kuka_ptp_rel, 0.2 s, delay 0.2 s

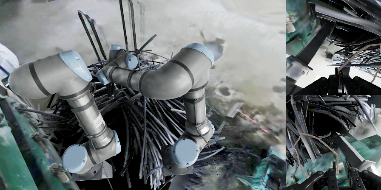R joints -46 -114 -98 -74 122 99, 384 131 313, -54 22 -81, -76 -54 36, 24. L joints -66 -114 -104 -97 86 -32, 395 257 269, -62 -34 -71, 72 -61 -34, 5. Camera -129 -45 1164, 52 -3 -86, -5 -100 1

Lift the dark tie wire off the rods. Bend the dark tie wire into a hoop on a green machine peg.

R: PTP_REL {A1 -0.58, A2 0.94, A3 0.38, A4 -1.72, A5 -0.16, A6 -0.67}
R: GRIP(34.9)
L: PTP_REL {A1 0.36, A2 1.46, A3 -1.02, A4 1.29, A5 0.73, A6 -1.16}
L: GRIP(0.4)
